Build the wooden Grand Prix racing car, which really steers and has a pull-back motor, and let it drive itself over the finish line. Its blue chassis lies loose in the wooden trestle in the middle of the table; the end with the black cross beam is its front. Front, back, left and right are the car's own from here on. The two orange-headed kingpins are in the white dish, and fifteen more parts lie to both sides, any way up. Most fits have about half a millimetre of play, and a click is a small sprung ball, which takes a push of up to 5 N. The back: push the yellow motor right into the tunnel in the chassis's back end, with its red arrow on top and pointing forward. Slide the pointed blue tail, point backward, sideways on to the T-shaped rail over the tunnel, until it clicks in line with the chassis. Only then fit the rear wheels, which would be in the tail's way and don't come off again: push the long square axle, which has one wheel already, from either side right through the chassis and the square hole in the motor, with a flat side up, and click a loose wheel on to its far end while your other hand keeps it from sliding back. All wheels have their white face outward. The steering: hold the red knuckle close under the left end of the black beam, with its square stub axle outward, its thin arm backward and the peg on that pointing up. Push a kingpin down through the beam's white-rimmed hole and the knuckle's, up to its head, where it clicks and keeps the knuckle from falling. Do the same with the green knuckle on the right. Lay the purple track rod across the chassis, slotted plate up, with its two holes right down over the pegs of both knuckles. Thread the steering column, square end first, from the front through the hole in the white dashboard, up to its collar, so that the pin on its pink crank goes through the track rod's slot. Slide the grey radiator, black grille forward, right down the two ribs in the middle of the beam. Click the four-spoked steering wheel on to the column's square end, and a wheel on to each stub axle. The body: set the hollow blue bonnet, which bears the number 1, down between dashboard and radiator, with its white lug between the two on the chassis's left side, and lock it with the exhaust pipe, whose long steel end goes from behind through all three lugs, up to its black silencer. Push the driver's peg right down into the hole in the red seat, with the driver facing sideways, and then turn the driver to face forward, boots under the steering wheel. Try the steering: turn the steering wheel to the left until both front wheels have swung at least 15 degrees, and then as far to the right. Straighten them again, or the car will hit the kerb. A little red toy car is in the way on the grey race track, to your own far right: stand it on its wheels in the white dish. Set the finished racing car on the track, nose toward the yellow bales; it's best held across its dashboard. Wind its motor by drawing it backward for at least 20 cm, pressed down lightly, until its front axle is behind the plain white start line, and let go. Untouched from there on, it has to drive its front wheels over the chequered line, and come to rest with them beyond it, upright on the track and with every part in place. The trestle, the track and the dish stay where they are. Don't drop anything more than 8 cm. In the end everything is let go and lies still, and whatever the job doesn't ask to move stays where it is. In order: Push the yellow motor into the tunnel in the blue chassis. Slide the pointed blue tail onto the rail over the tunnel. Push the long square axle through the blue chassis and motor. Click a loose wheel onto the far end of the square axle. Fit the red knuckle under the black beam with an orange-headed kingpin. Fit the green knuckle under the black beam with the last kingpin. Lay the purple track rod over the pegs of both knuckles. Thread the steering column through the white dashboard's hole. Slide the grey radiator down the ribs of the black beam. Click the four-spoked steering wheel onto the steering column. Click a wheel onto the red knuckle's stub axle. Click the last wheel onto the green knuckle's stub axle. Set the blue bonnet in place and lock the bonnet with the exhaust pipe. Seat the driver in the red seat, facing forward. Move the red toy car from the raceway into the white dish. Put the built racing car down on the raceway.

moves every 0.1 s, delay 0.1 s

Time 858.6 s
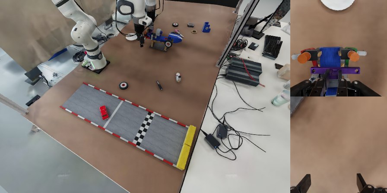C556 R486663490500600500530500405088e378545493 L511675571502599510540490591020e527559673

L500501495
L500501496
L499502497
L499501498
